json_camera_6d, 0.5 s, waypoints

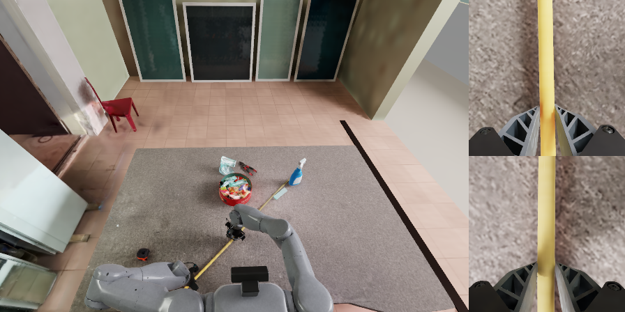R -8 516 1316, -16 78 60, -73 -50 46, 15. L -228 681 1149, 13 58 81, 72 50 -48, 14. Camera 1326, 1 -69 -72
{"right": {"position": [-0.008, 0.516, 1.316], "rotation": [-0.662, 0.366, -0.654, -0.732, -0.501, 0.462], "gripper": 0.015}, "left": {"position": [-0.228, 0.681, 1.149], "rotation": [0.679, -0.645, 0.351, 0.723, 0.502, -0.475], "gripper": 0.014}}

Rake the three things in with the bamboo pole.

{"right": {"position": [-0.003, 0.518, 1.312], "rotation": [-0.721, 0.319, -0.615, -0.670, -0.544, 0.505], "gripper": 0.000}, "left": {"position": [-0.242, 0.670, 1.160], "rotation": [0.735, -0.600, 0.315, 0.664, 0.544, -0.513], "gripper": 0.000}}
